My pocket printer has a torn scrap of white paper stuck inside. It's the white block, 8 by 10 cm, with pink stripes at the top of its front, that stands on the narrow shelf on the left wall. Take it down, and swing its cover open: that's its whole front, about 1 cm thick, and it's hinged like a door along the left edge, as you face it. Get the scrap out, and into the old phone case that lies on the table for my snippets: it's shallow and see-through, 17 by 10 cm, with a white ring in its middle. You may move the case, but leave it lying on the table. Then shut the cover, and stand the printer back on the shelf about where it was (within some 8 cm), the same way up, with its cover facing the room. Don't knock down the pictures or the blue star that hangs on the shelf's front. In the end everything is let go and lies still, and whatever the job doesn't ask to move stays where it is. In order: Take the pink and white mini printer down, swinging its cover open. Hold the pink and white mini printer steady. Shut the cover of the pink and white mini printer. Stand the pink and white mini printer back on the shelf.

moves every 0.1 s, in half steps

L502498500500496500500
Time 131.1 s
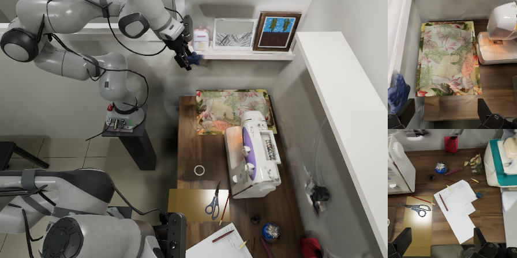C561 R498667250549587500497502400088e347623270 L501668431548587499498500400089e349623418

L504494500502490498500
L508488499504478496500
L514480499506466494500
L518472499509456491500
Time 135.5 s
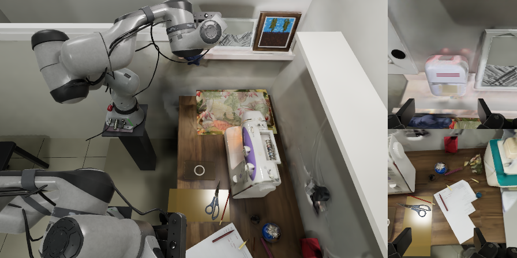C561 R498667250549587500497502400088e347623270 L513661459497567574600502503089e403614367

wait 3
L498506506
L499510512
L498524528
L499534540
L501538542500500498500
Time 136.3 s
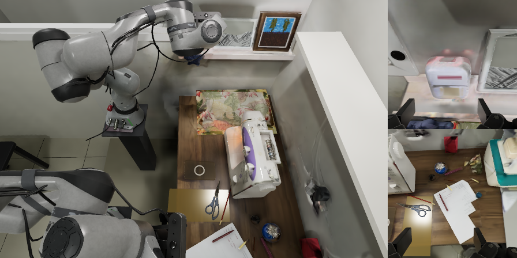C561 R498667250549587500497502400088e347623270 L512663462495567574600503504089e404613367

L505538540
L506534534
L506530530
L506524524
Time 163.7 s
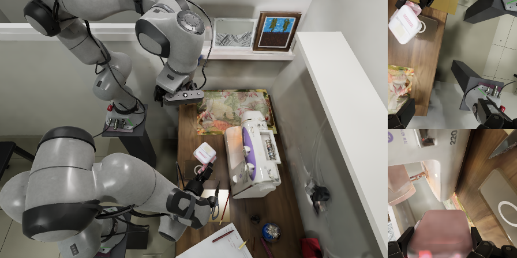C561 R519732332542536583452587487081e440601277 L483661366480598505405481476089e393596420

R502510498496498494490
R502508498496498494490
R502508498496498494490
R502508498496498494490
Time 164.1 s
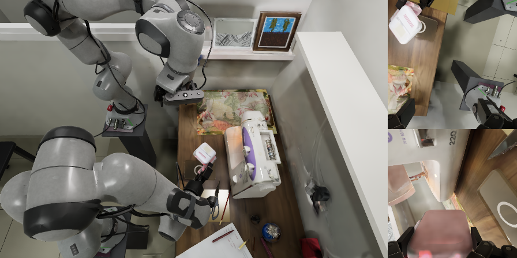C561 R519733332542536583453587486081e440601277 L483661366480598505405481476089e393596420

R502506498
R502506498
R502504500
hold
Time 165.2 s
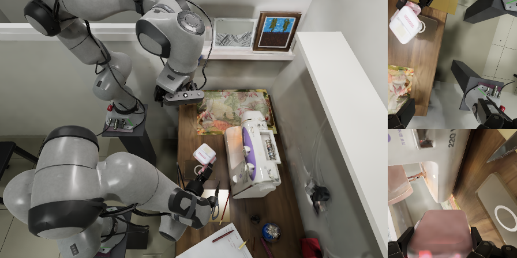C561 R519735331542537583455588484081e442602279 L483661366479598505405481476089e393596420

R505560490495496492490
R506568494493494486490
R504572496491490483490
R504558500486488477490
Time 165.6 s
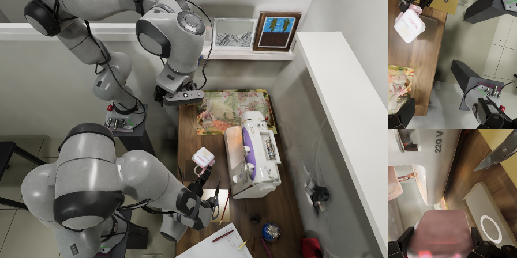C561 R519744330542539582461589477081e449606283 L483661366479598505405481476089e393596420

R502544504484484473490
R502522506482482469490
R501504508482482467490
R498496506479482465490
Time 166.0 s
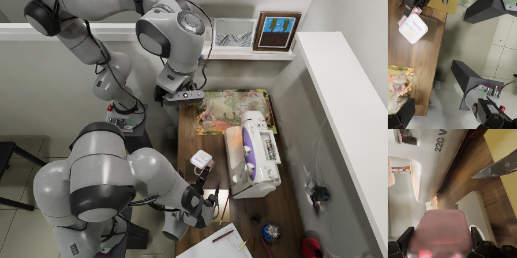C561 R519749331541541581478591465081e452609286 L483661366479598505405481476089e393596420

R494494506475482466490
R492494505473482466490
R490492505473482466490
R492488503473482466490
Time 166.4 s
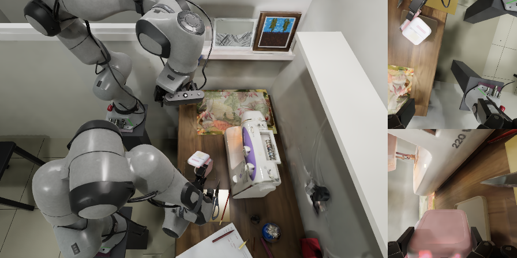C561 R518750333540544580497588453081e451608287 L483661366479598505405481476089e393596420

R492486501473482466490
R490486501473482466490
R490486499473482466490
R490486497480488475490
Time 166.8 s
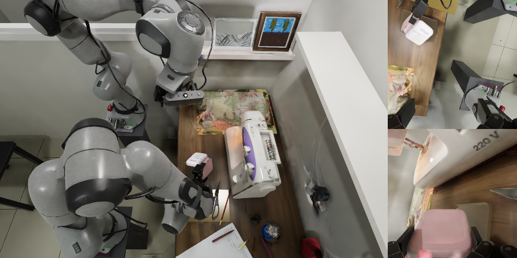C561 R518750334540547578516580443081e449607287 L483661366479598505405481476089e393596420

R492486495487494485490
R491486493493498492490
R493486490
R493478488500502502490
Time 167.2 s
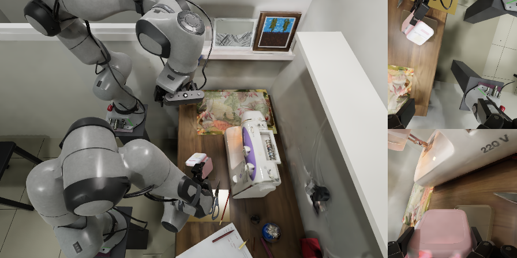C561 R518750335541548578521578441081e448607287 L483661366479598505405481476089e393596420

R493468488502504506490
R495450486511510515490
R495436486520514525490
R495434484526518532490
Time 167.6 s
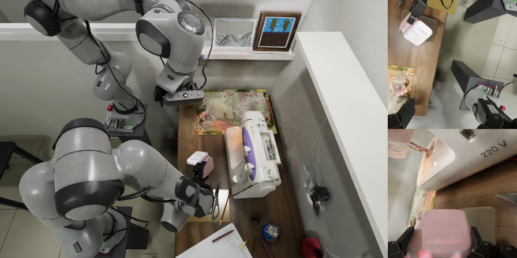C561 R519745334542547578513582444081e445605285 L483661366479598505405481476089e393596420

R493438482529518538490
R492446478529520540490
R492452478531520540490
R493458480531520542490
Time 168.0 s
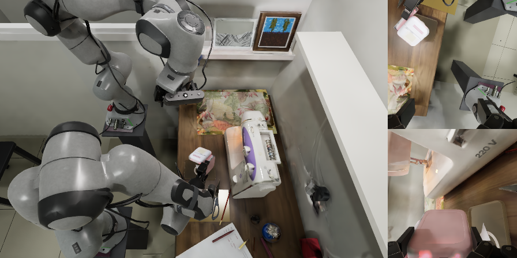C561 R520739333542544579492589455081e442602281 L484661366479598505405481476089e393596420

R493460482533520542490
R493458484535520542490
R493456486537518539490
R489464489528512528490
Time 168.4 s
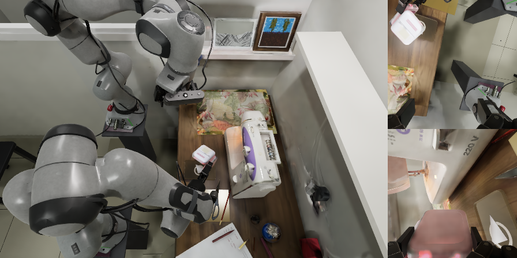C561 R521735332543542580471590469081e441601279 L484661366479598505405481476089e393596420

R487472491519506519490
R485478493513502509490
R486480495511498507490
R486482495510498505490
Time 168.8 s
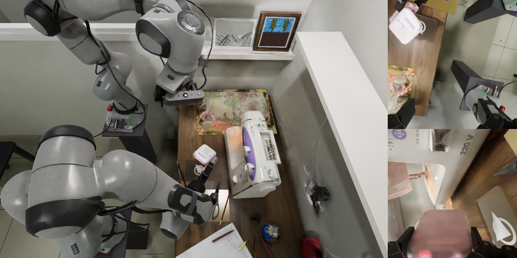C561 R521734331543541581466590473081e440601278 L484661366479598505405481476089e393596420

R488482495508498503490
R489484493508498501490
R494488494
R496492496
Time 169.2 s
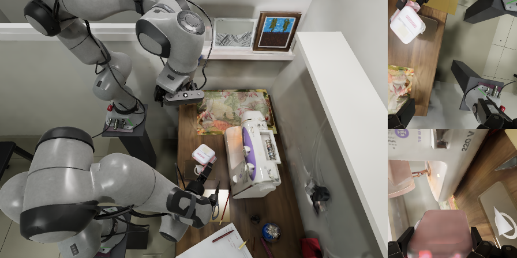C561 R519732330542538582465591476081e439600277 L484661366479598505405481476089e393596420

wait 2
R502502504
R502504502
R502504502
R502504502
R502504502
R502504502
R502504502
R502504502
R496502498498496502490 L502504498500498496500
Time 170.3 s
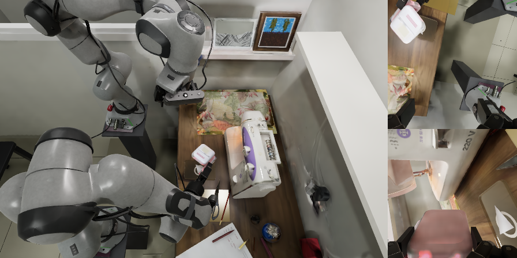C561 R519732330541538583465591476081e439600276 L484661366480598505405482476089e393596420

R490500495498490504490 L502508494501496492500
R475496484498478506490 L501520484505492480500
R468488472499468508490 L498532476508488469500
R461480461499460510490 L494542472511484461500
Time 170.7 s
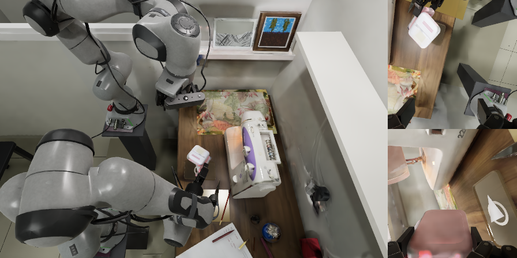C561 R513732329528540587465589470081e439600275 L486663363488599506404490472089e391597420

R457476455499456512490 L488548473513480455500
R455472455499456512490 L488548477515478451500
R453472459501454512490 L489550481514478449500
R451474461501454512490 L491550483514478449500
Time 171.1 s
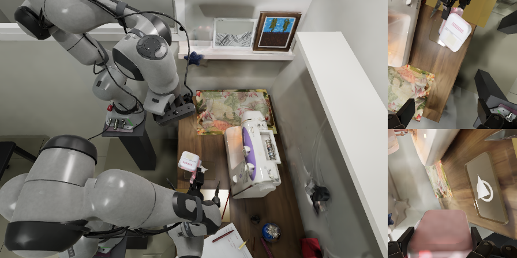C561 R504729322503542591469587461081e439600271 L486668355510599512408514464089e383599419

R453476461499452512490 L495550484514478449500
R453480459499452514490 L499550486514478449500
R455484459497450514490 L503550488514476449500
R474492472499466510490 L505550492514476449500
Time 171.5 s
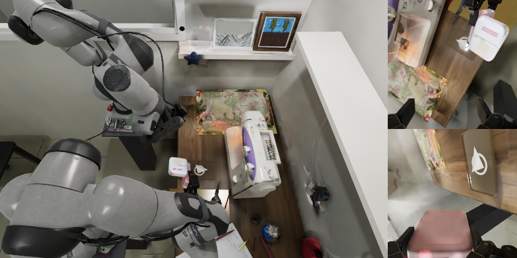C561 R495726317478542588474585453081e441600270 L485675349532593519418537458089e375603417

R495500484499482508490 L509548491514476449500
R506504494500492504490 L511546491514476449500
R508504497 L513546491514476449500
R510500497 L513544491514476449500
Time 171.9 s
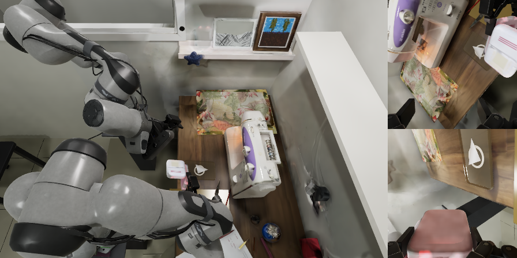C561 R494726315472542586475584451081e443601270 L485681344551581528433558453089e369606411

R510498497 L515544491514476449500
R510498497 L516540493513476451500
R508500497 L518534497511478455500
R504500500 L518526499511480461500
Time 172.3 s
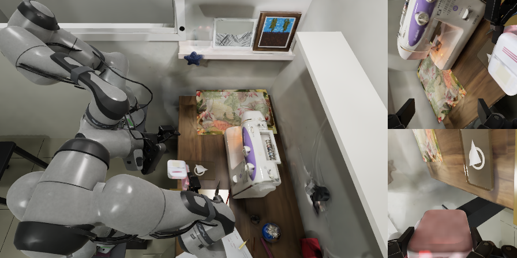C561 R495726315471541586475584452081e444602271 L485687340564567537452573451089e365611402

L518514505508486471500
L518510503508488475500
L518508503507488479500
L516510501507488479500
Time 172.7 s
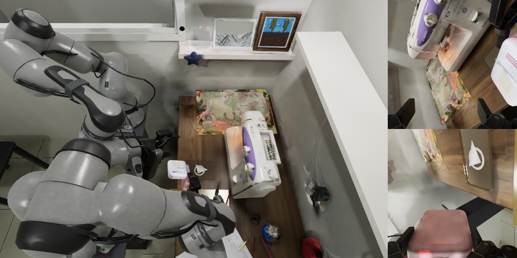C561 R495726315471541586475584452081e444602271 L486689338569559541462578451089e362615396

L516512501506488477500
L514512501508488477500
L514510503509488479500
L515506507509490485500
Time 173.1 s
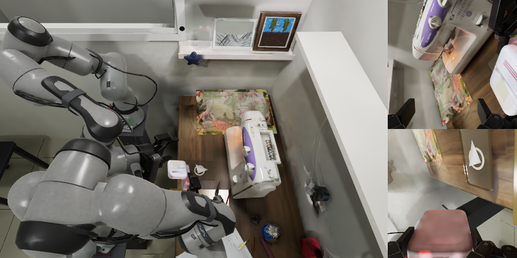C561 R495726315471541586475584452081e444602271 L486691336572553544470581451089e361618392

L513502513507492489500
L513500517505492492500
L511500517506492494500
L509502517506492496500
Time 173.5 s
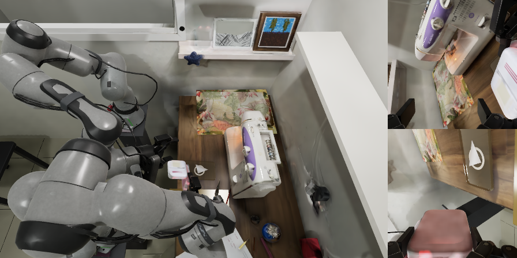C561 R495726315471541586475584452081e444602271 L487691336573552544472582451089e360620390

L509502517506492496500
L509502515506492496500
L505500512504494496500
L500498506
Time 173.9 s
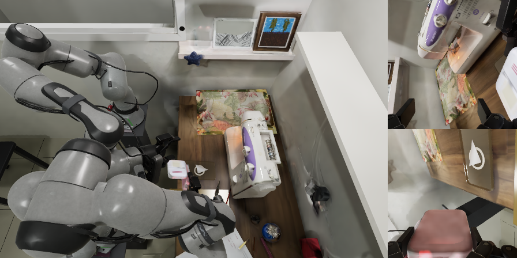C561 R495726315471541586475584452081e444602271 L488692337573549548475584452089e360621388

L496498502
L496498500
L496500500
L496502500
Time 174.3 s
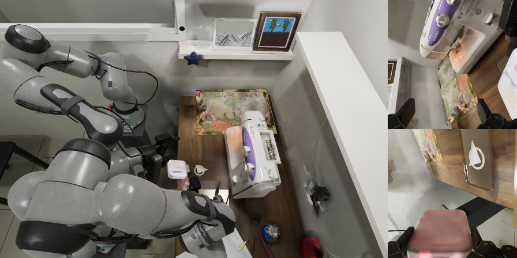C561 R495726315471541586475584452081e444602271 L488691337573548548476584452089e359622387

L496504500
L496504500
L496504500
L496504500
L498504500
L498504500
L498504502
L498504502
R498492502
R498482506
R496452522
R492426535
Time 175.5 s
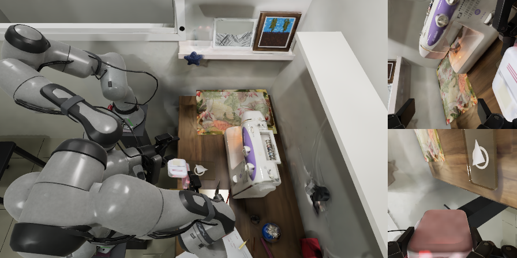C561 R495722317471540587475584452081e441601270 L488691337573548548476584452089e359622388

R485406545
R477396550
R473400548
R471408546
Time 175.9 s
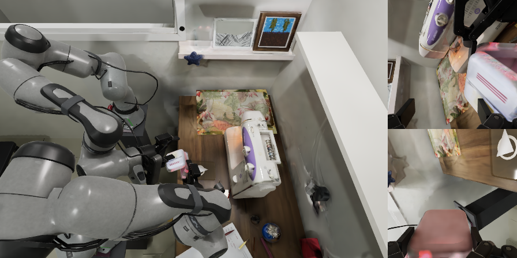C561 R494707324471539587474585454081e429596265 L488692338573549548476584452089e359622388

R477428538494500498490
R482446531494500498490
R490464525
R494474523
